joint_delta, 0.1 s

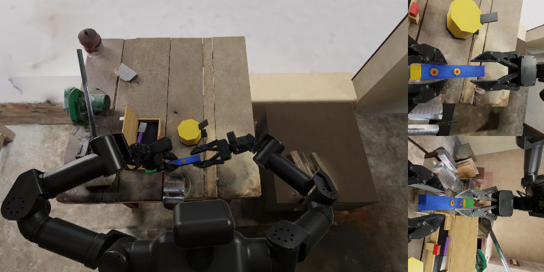R joints -50 -48 66 -97 -50 -2 57, 381 29 202, -21 95 -21, 98 21 0, 45. L joints 64 111 72 -133 78 50 -22, 363 110 208, 12 -54 -84, -98 -22 0, 28. Camera 17 -13 1265, 41 0 -91, -1 -100 0

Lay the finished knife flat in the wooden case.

R502483496497492493508501 L500500500500500500500472
